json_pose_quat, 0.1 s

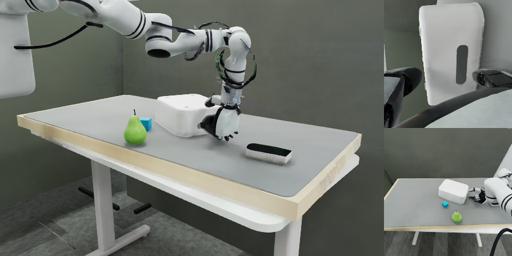R 443 -90 64, 65 72 -26, -16 -20 -97, 67, tips -8 21 156, -8 114 164, -17 65 85, -34 67 76, -52 69 66. Camera -564 -546 347, 85 44 -28, 46 -89 0
{"arm": {"position": [0.443, -0.090, 0.064], "rotation": [0.567, -0.743, 0.279, -0.222], "gripper": 0.067, "thumb": [-0.008, 0.021, 0.156], "index": [-0.008, 0.114, 0.164], "middle": [-0.017, 0.065, 0.085], "ring": [-0.034, 0.067, 0.076], "little": [-0.052, 0.069, 0.066]}}

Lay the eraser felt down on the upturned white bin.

{"arm": {"position": [0.441, -0.087, 0.064], "rotation": [0.562, -0.747, 0.284, -0.213]}}
